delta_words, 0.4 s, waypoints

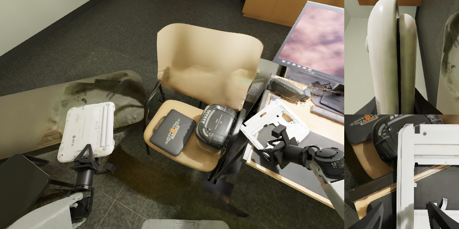R 361 632 253, -34 77 54, 82 -4 57, 54. L -331 636 254, -9 2 100, 1 100 -2, 29. Base. Camera 686, -1 84 54, 100 1 0

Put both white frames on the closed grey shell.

R left 9 down 22 away 16 tipaway 0 open 1 L right 0 tipaway 0 close 29 B500500500
